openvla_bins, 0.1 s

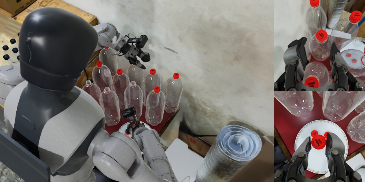R -25 176 1347, -29 -16 94, 91 -34 22, 29. L 45 -139 1312, 80 56 22, -39 76 -52, 43. Camera 1356, 0 -57 -82

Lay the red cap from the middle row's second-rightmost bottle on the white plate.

126 136 135 128 128 128 0 128 128 128 128 128 128 92
